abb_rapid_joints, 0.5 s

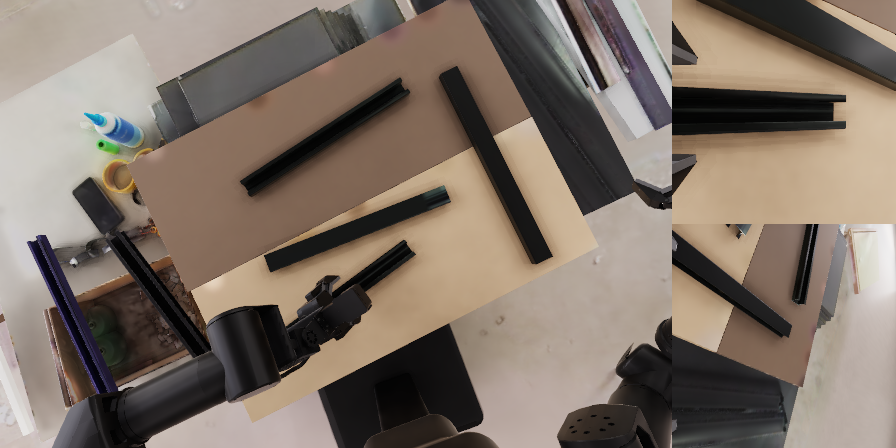R joints 6 -39 -52 -117 11 57 96, 360 -534 217, 71 41 -58, 50 -87 0, 107. L joints -69 47 -81 -133 92 63 22, 295 18 54, 14 -48 -87, -96 -27 0, 67. Camera 396 -24 919, 5 1 -100, -35 -94 -3
T_ROB_R: MoveAbsJ [6.1,-38.8,-51.8,-116.6,10.6,56.7,96.1], vmax, fine, tool0;
T_ROB_R: g_MoveTo 106.6;
T_ROB_L: MoveAbsJ [-69.0,46.6,-81.3,-132.7,91.6,63.3,22.2], vmax, fine, tool0;
T_ROB_L: g_MoveTo 66.6;

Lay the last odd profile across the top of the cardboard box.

T_ROB_L: MoveAbsJ [-67.8,46.9,-82.3,-132.4,88.9,62.4,21.1], vmax, fine, tool0;
T_ROB_L: g_MoveTo 66.9;
